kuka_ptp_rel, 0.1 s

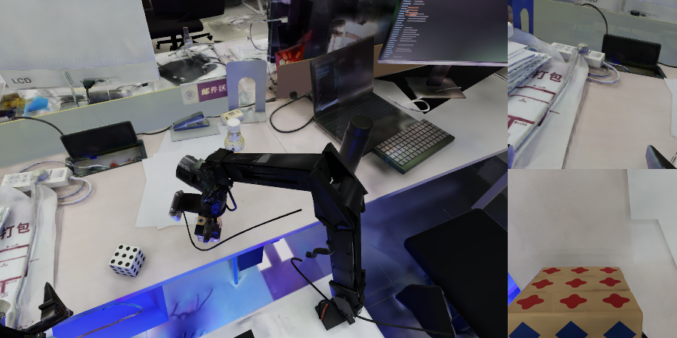R joints 37 106 81 -54 -5 -26, 301 -72 73, 8 17 -98, 88 -47 -1, 57. L joints 6 2 3 -7 4 -8, 242 314 157, 99 3 -13, 5 -99 15, 88. Camera -109 -6 750, 60 -28 -75, -41 -91 1

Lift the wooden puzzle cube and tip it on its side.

R: PTP_REL {A1 -0.01, A2 -0.05, A3 0.04, A4 -0.03, A5 -0.16, A6 0.08}
R: GRIP(15.8)
